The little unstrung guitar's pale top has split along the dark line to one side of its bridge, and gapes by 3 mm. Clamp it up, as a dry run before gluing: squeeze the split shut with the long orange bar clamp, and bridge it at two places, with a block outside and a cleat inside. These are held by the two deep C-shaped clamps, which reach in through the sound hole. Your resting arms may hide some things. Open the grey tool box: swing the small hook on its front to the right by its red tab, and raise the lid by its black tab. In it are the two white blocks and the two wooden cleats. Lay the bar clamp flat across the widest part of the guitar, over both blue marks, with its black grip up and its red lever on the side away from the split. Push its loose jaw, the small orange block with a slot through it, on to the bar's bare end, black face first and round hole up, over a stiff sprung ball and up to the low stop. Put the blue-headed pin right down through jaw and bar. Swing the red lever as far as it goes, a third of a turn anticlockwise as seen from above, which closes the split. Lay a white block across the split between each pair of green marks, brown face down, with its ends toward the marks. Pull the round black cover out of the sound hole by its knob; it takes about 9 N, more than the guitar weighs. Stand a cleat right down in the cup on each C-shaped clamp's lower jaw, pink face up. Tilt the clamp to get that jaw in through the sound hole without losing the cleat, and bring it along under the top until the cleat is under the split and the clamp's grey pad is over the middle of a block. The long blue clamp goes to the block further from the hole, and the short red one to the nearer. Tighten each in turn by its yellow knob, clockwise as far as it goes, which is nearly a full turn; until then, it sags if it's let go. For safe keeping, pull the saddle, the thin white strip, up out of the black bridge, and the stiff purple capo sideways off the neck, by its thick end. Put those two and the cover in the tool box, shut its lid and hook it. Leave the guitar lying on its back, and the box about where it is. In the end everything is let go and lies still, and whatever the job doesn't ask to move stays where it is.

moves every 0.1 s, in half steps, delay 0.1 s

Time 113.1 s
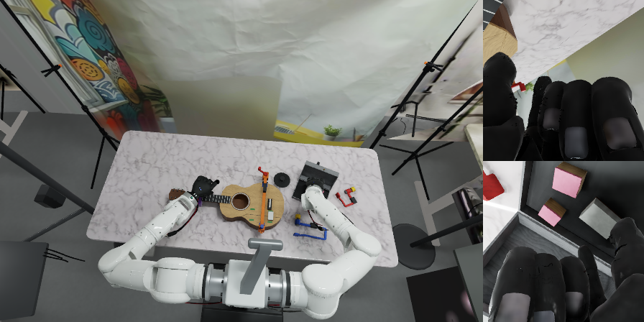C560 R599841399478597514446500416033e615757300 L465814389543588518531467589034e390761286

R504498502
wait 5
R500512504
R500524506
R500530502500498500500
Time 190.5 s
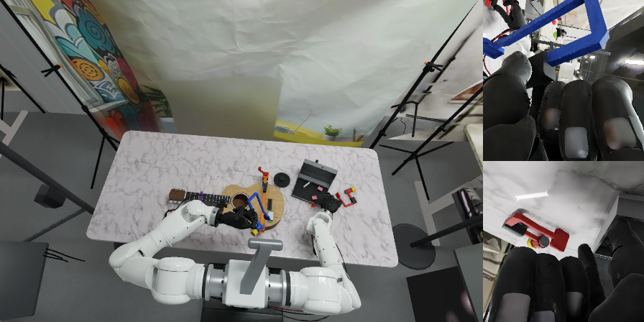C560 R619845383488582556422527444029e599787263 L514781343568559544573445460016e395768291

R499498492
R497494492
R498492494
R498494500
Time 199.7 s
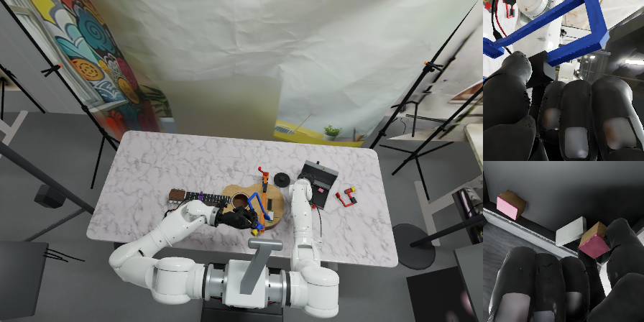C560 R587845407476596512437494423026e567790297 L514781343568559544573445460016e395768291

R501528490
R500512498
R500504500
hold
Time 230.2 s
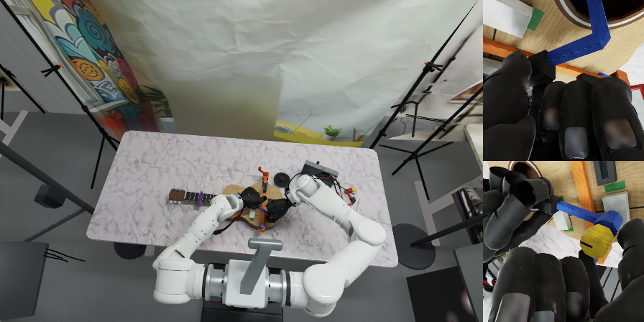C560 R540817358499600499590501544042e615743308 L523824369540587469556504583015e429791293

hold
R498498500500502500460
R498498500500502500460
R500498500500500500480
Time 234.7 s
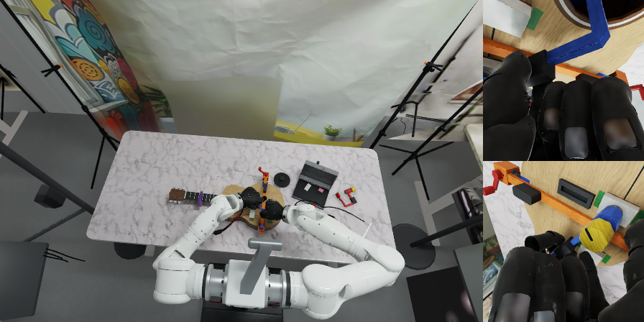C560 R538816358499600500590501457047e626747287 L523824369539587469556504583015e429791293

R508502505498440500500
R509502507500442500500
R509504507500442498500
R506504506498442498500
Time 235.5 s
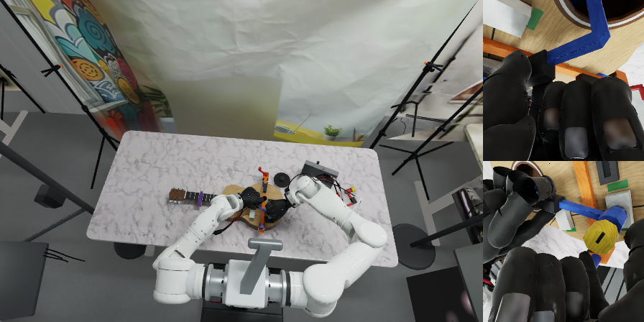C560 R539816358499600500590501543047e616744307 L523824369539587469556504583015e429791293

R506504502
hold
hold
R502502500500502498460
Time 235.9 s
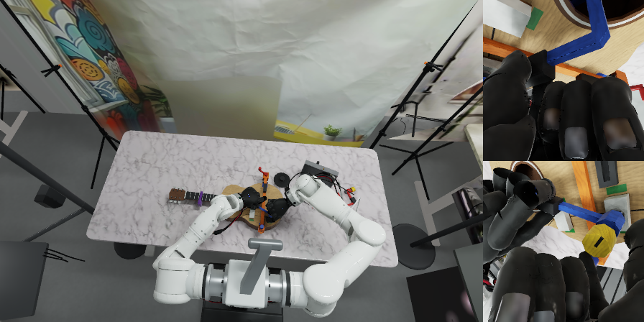C560 R539817358499600500590501544047e615744308 L523824369539587469556504583015e429791293

R502500500500502500460
R500500500500500500477
R500500500500500500479
R498500500500500500479
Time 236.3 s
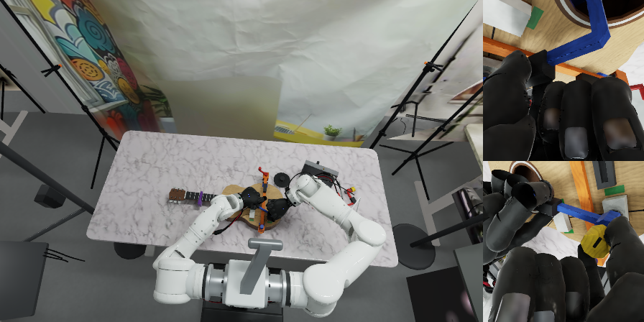C560 R540817358499600500590501544025e615744308 L523824369540587469556504583015e429791293

R498500500500500500479
R500500500500516500490
R500500500500532500490
R500498498500538500490
R500498498500538500490
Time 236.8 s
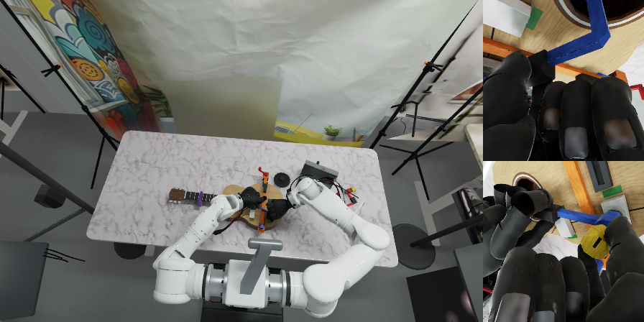C560 R540817358499600500595501533025e618745304 L523824370540587470556504583015e429791293

R500500498500536500490
R500500498500536498490
R500498498502536498490
R500498498502536500490
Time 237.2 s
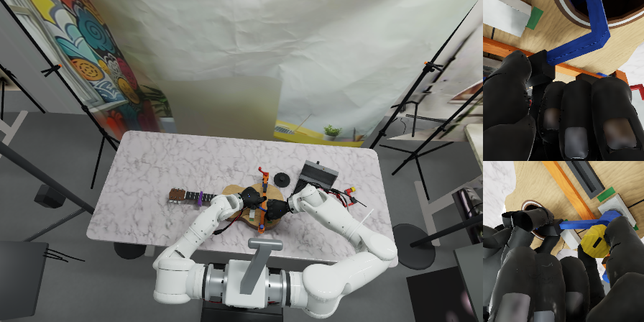C560 R540817359499600499600501504025e622746296 L523824369540587469556504583015e429791293

R500500498500538500490
R500500498500538498490
R500498498502536498490
R500500498502536500490
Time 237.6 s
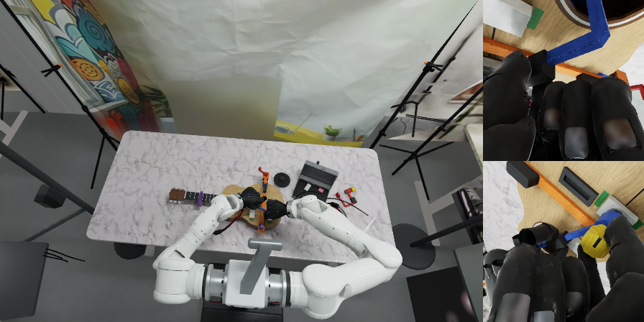C560 R540817359499600499597500476025e625747289 L523824369540587469556504583015e429791293

R500500498500538500490
R500500498500538500490
R500498498500536498490
R500498496500536498490
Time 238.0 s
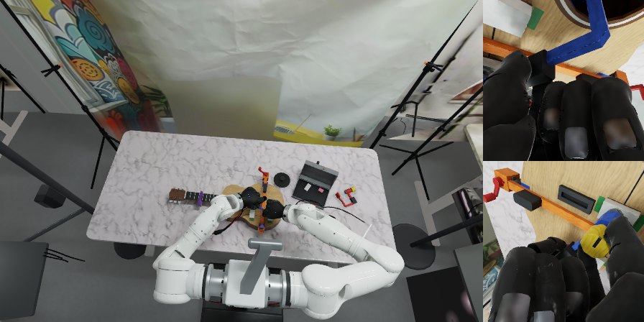C560 R539817359499600500587501450025e626748285 L523824369540587469556504583015e429791293

R500500496500536500490
R500500496500538500490
R500500498500538500490
R500500498500536500490
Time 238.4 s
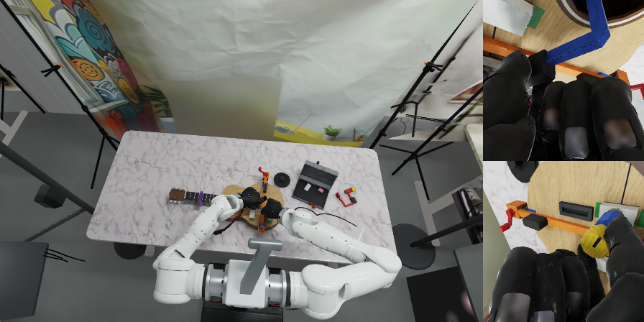C560 R540817359499600500567500425025e625751285 L523824369540586469556504583015e429791293

R500500498500536500490
R500500498500538498490
R500500498498538498490
R500500498498538500490
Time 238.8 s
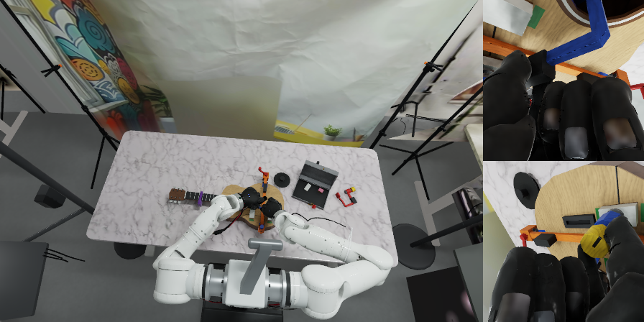C560 R540817359500600500543500410025e621757288 L523824369540586469556504583015e429791293

R500502498500538500490
R500502496500538500490
R500502498500520500490
hold
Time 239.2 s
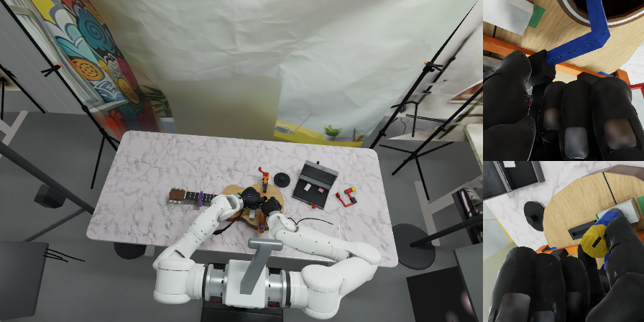C560 R540817359500600500518500402025e615763292 L523824369540586469556504583015e429791293

hold
hold
R500500498498500500529
R500500498498500500529
R502500500500500500520
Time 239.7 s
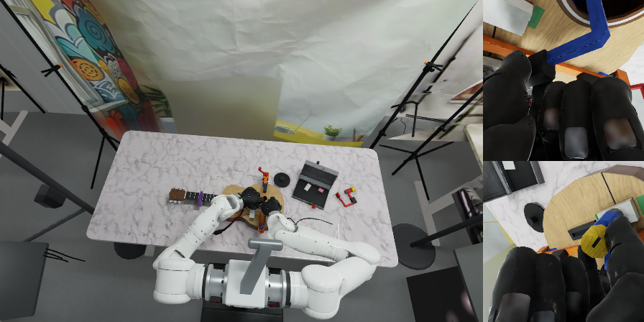C560 R540817359499600500517500402026e615764292 L523824369540587469556504583015e429791293

hold
hold
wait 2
R498500500500474500500
R498500500500448500500
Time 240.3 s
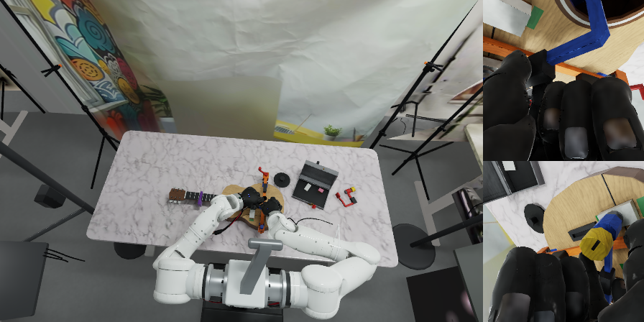C560 R540817358499600499521500402047e616762292 L523824369540587469556504583015e429791293

R506498502502440500500
R504496502502440500500
R506500502500440498500
R506500504500440498500
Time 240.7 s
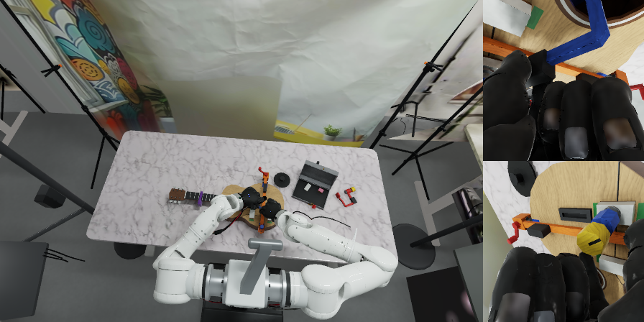C560 R539817358499600500562500422047e624753286 L523824369540587469556504583015e429791293

R508502505500442500500
R511502507500442500500
R511502507500442498500
R511502509502442498500
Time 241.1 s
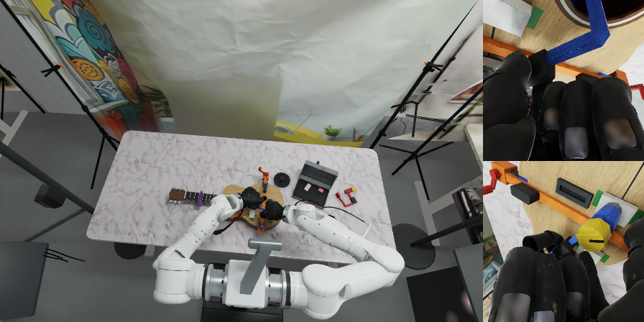C560 R538816357499600499588501453047e626748286 L523824369540587469556504583015e429791293

R507502508500442500500
R506502506500442500500
R507502508500442500500
R509502507500442498500
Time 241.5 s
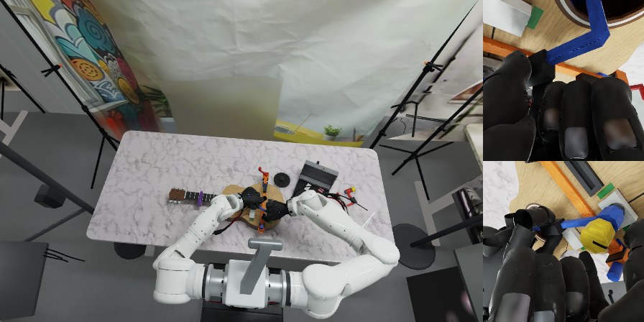C560 R539816357499600500600501503047e623746294 L523824369540587469556504583015e429791293

R509502509500442498500
R505500510500442500500
R505500510500468498500
R507502508500494498500
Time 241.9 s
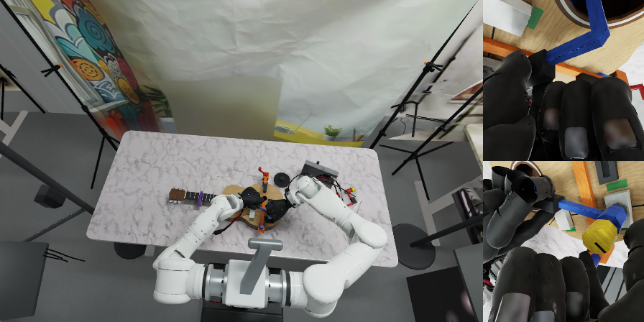C560 R539817357498600500591502541047e616745306 L523824369540587469556504583015e429791293

R504502502
hold
hold
R502500502500500500460
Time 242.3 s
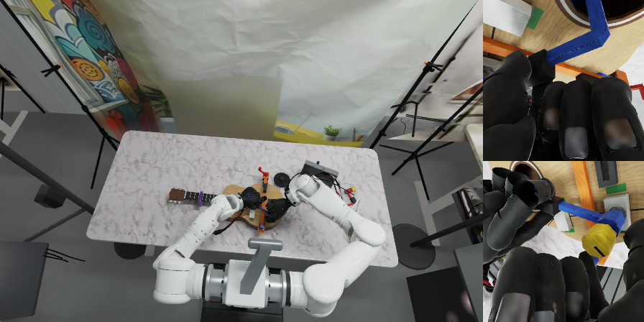C560 R539817358499600500590501544047e615744308 L523824369540587469556504583015e429791293

R502500502500500500460
R500500502500500500478
R500500500500500500480
R500500500500500500480
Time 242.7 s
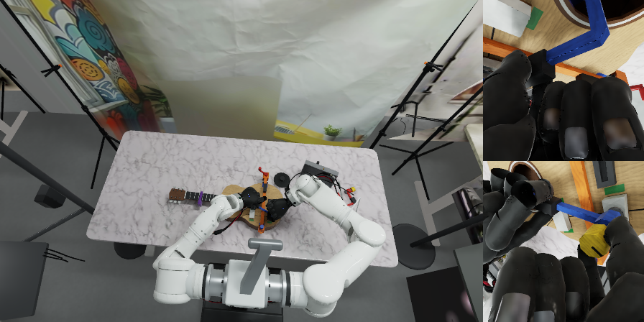C560 R540817358500600499590501544024e616745307 L523824369539587469556504583015e429791293

R500500500500500500480
R500500500500516500490
R500500500500532500490
R500500498502538500490
R500500498502538500490
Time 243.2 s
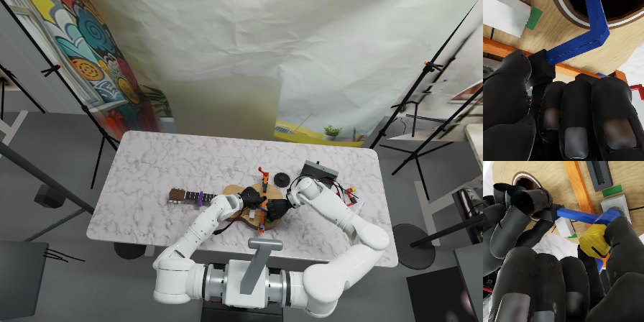C560 R540817358499600499594501533024e618745304 L523824370540587470556504583015e429791293

R500500498500536500490
R500500498500536498490
R500500498500538498490
R500500498502536498490
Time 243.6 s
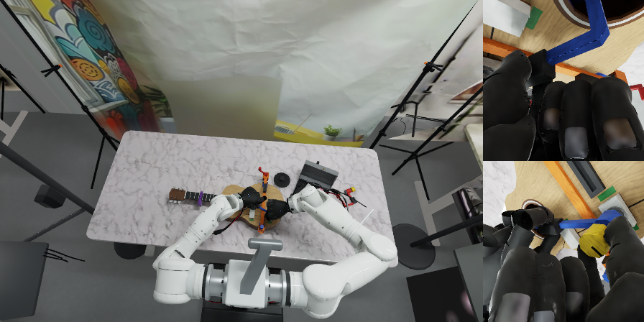C560 R539817358499600499600501505024e622747296 L523824370540587470556504583015e429791293

R502500498502536498490
R502500498500536500490
R502500498500536500490
R502500498502538498490
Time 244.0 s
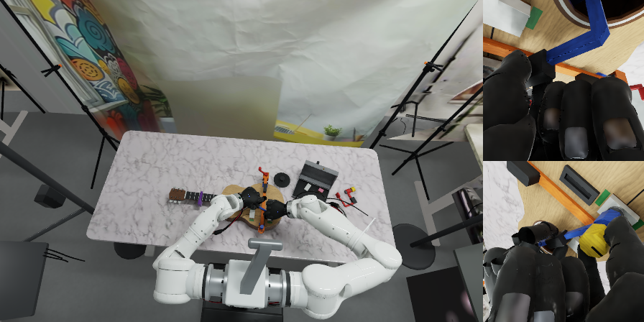C560 R539817358499600499596501473024e625748289 L523824370540587470556504583015e429791293

R502500498502538498490
R502500498500536498490
R502500498500538498490
R502500498500538498490
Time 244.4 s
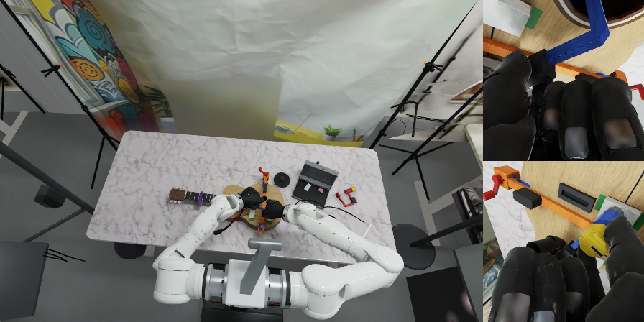C560 R539817359499600499585501447024e626749285 L523824369540587469556504583015e429791293

R502500498500538498490
R502500498500536500490
R502500498500536500490
R502500498500538498490
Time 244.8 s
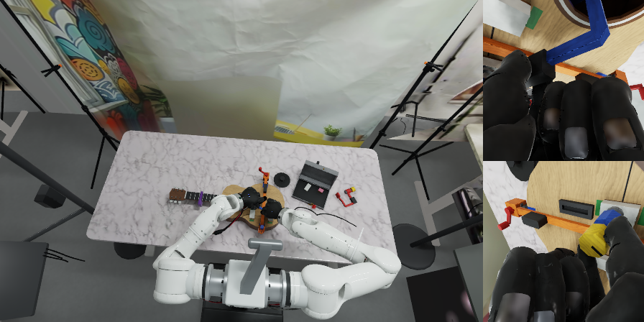C560 R539817359499600500567500426024e625752285 L523824369540587469556504583015e429791293

R502500498500538498490
R502500498500538498490
R502500498500538500490
R502500498500538500490
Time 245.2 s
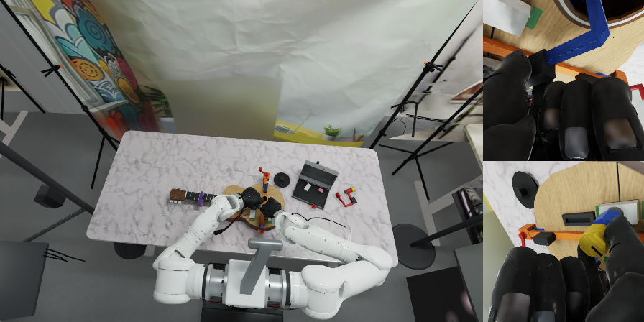C560 R539817359499600500543500410024e621758288 L523824369540586469556504583015e430791293

R502500498500538498490
R502500498500538498490
R504502500500522500490
R506502500498506500490
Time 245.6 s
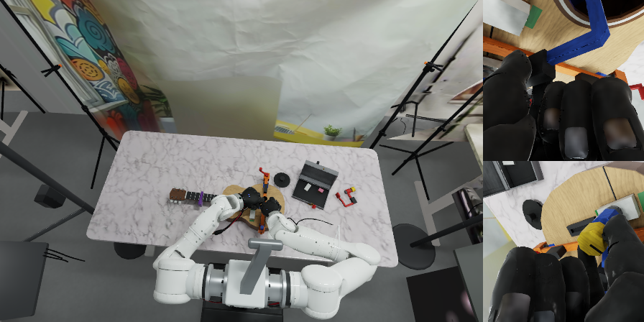C560 R539816358499600500519500402022e615764292 L523824369540586469556503582015e430791293

R506502500
R506502500
R506502500
R506502500
R506502500
R506502500
R506502500
R506502500
R506502500
R506500500
R506500500
R504502500500502498523 L498502502500498502517
R504502500500502498523 L498502502500498502517
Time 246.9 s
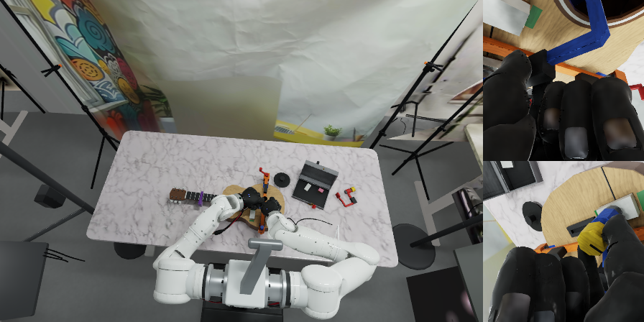C560 R539817358499600500518500402022e615765292 L523824369540586469556504583015e430791293

R504502500500500498517 L498502500500500502512
L504498496
R496498500 L504498496
R496498500
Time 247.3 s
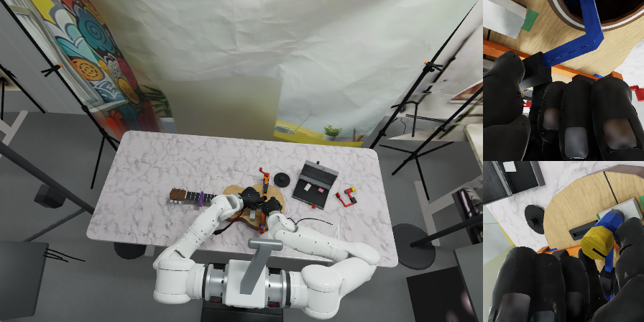C560 R540817358500600499517499401038e615764292 L523824370539587470556504583024e430791293

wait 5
R500478500 L500478500
R500456500 L500456500
R500442502 L498440504
R502442502 L498442504
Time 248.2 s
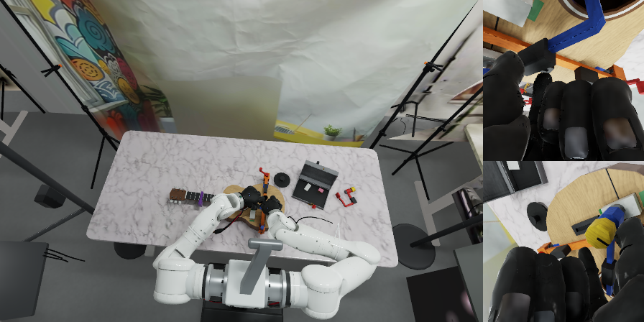C560 R540813358500600499518499402038e615764293 L523820369538587469556505582024e429791293

R502464502 L498464504
R502488502 L500488504
hold
hold
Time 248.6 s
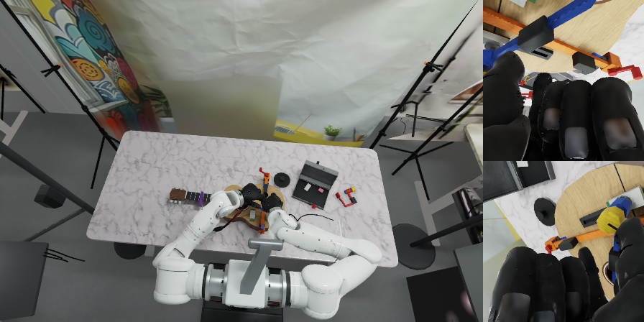C560 R540806359500600500518500402038e616761294 L523813369539587469556504582024e429790295

R530510506502512504483
R557520514505522510483
R561520516505522510493
R561522516505522508500
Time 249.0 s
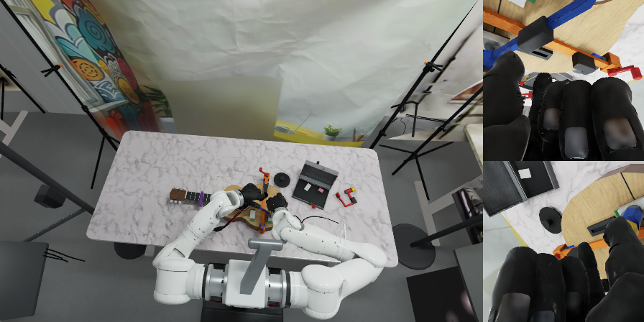C560 R546808360496600502509502400024e619760290 L523813369539587469556504583024e429790295

R565522518505524510500
R563524516503524508500
R565522516505524508500
R567524517505524510500
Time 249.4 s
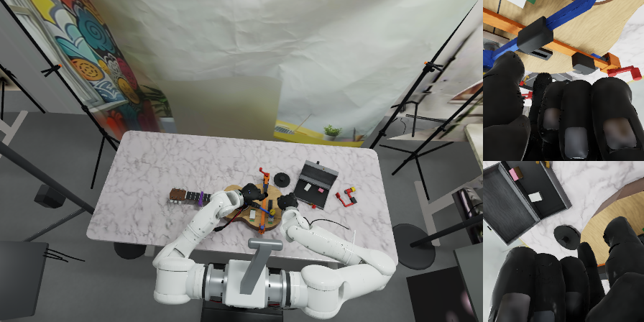C560 R558812363489599506492506400024e623757283 L523813369539587469556504583024e429790295

R565522516505522508500
R563520518505522508500
R567524517505524510500
R567522517505524508500
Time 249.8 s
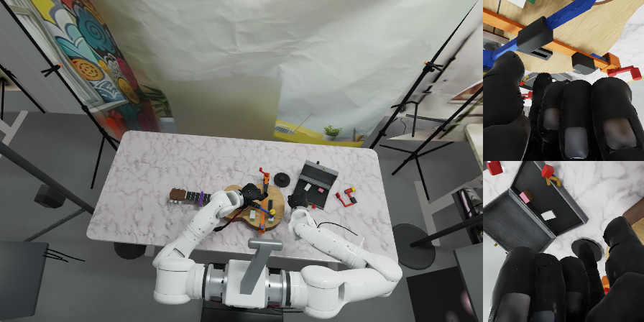C560 R571816367483598512476507403024e626754278 L523813369539587469556504583024e429790295

R567522515505524508500
R569522517505524508500
R567522515504524506500
R567520517505524508500
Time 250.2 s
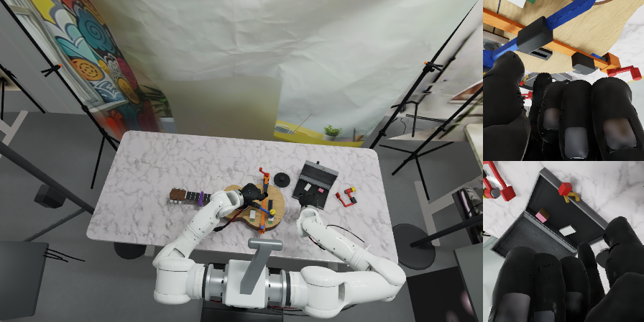C560 R583821370479596518460508409024e627753275 L523813369539587469556504583024e429790295

R569522517505524510500
R569520515504524506500e495516480
R567522515504524506500e493522482
R569524517505524510500
